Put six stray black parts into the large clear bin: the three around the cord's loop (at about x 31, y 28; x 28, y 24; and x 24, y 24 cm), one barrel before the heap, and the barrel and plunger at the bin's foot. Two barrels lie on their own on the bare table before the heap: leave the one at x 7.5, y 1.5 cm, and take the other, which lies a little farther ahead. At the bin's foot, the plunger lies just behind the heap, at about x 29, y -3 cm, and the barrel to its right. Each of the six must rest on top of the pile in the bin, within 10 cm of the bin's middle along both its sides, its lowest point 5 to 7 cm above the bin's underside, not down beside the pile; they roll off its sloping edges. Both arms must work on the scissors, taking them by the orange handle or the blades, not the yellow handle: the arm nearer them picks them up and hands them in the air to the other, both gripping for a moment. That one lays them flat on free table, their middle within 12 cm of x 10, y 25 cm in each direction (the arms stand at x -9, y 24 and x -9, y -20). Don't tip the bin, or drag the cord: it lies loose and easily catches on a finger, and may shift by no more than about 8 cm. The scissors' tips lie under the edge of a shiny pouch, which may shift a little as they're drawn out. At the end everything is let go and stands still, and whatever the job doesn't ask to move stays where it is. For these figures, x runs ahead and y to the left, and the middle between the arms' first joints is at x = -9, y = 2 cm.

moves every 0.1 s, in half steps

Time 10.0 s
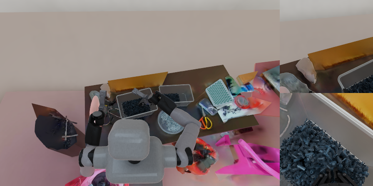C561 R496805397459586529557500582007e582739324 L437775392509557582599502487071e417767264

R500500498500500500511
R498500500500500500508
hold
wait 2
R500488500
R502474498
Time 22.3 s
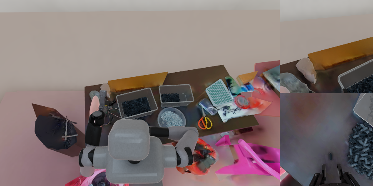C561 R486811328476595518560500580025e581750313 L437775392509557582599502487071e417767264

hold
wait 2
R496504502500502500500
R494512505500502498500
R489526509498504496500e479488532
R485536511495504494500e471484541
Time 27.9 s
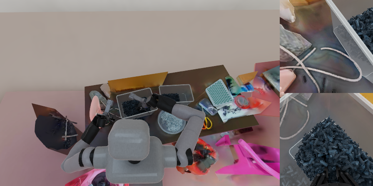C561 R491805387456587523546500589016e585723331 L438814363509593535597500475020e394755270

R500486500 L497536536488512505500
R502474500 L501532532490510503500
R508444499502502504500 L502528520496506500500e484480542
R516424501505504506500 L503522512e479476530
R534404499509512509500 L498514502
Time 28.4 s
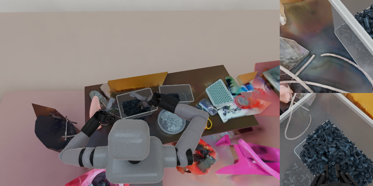C561 R493795386455585525548500588017e590719328 L438821369510595530595500469020e389750282

R548394496509518513500 L502508500
R574410500509524513510 L502506500500500500491e483480518
R595430506509530511510 L502508498498500500491e478474522
R616462514505532506507 L498506496498502502483
R626482519502532502500 L500504496498502500487
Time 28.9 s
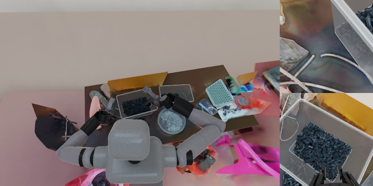C561 R514778387455580540567500574026e607714312 L438822369509595529595500469005e387747285

R634496520500534498500 L502502498500500500495
R634500516498534498500 Le485478515
R631508501498530498500 Le482472520
R629516485498530498500
R627526461496528498500
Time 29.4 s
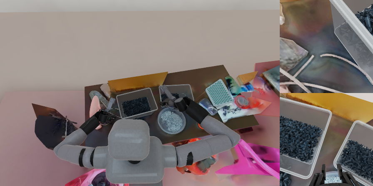C561 R543779388467581549583500556026e616708296 L438822369509595530595500469005e384744287

R626532449496526498500
R623536439494524499500 Le491484511
R623538437494524497500 Le489480513
R623538437494524497500
R623536435494524499500
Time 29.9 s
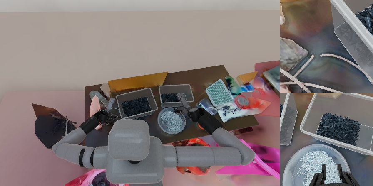C561 R576788374480583552594501535026e620698274 L438822369509595530595500469005e383741289

R625536435494526499500
R627536437494526497500
R623538437494526497500 Le493486511
R623536437496526496500 Le491484511
R617542440494526499500
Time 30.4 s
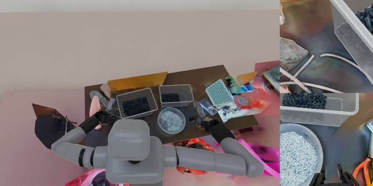C561 R606796360493585551599500514026e619690263 L438822369509595530595500469005e382739290

R610546444492528499500
R587544456494526499500
R569542466494524499500
R544534478494518499500
R525526488496512500500 Le495488508
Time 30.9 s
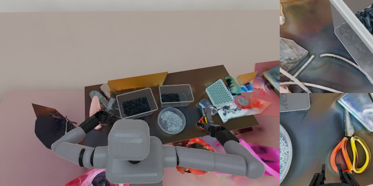C561 R623806351503588547600500494026e619690262 L438822369509595530595500469005e382739291

R508514495500506500500 Le495488508
R504506498
hold
hold
hold
L498494498
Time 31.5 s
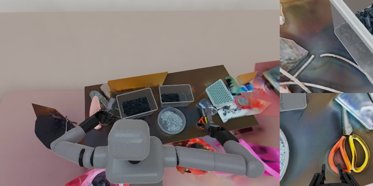C561 R624807351504588547600499493026e619690263 L438822369509595529595500469005e381737291

L498486496
L504462496506502497496
L512440499514504495496
L516414505523506492496
L521396508529508489496
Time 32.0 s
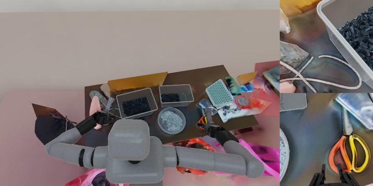C561 R624807351504588547600499493026e619690263 L440809368514591539594500466005e376731287

L525378514535512487496
L528372518539514485496
L540386523533514487496
L550404526527512490496
L579430535521512490496
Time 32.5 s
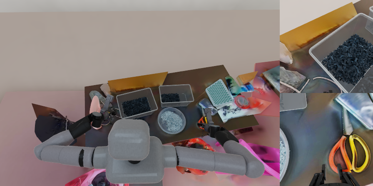C561 R624807351504588547600499493026e619690263 L448785372527577558590500457005e371720282

L598454540514512495496
L614492540502510498496
L616516542496506500496e589608580
L610546537488504503496e599596578
L599562531484504505496
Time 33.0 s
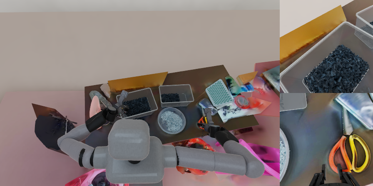C561 R624807351504588547600499493026e619690263 L474789382530578555587501452005e389742299

L577570525483502508496
L560568521485500507496
L537558515489500507496
L525546508490500505496e529500532
L515530507494500503496e512490525
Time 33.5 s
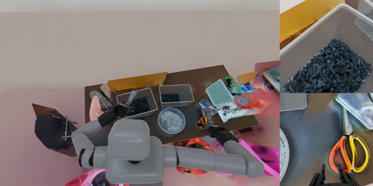C561 R624807351504588547600499493026e619690263 L484804385525586544587500451005e402749309

L509516507496502502496
L507504505
L506496503
L506494501
L506494501
L506494501
L506494501
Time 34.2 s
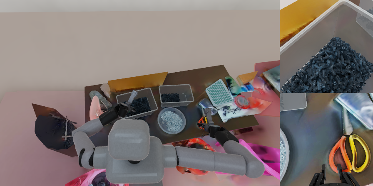C561 R624807351504588547600499493026e619690263 L484806385524587543587500451005e403748311

L504496502
L502496502
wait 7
L500500500502500500514
L500500500502500500513
L500502498500498500510
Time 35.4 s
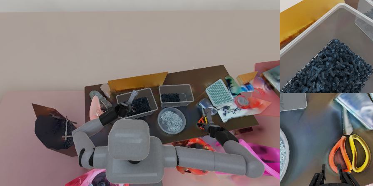C561 R624807351504588547600499493026e619690263 L485805386524587544587500451016e403748311

L498504498
L500504498
hold
hold
L498492498
L498480498
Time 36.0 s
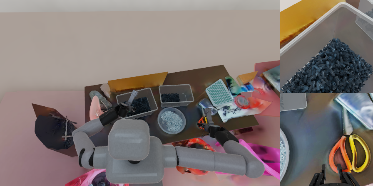C561 R624807351504588547600499493026e619690263 L485804385524587543587500451016e403747311

L492456499502502498500
L484438499506502497500e468472505
L460420503514500495500e443460491
L444412505519500492500
L420422503521496490500
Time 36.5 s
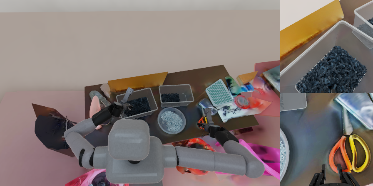C561 R624807351504588547600499493026e619690263 L478787385529581551587500451016e392740307

L404434500523494488500
L388458486517486492500
L381474476512482497500
L388502462502476500500
L388524458494470505500
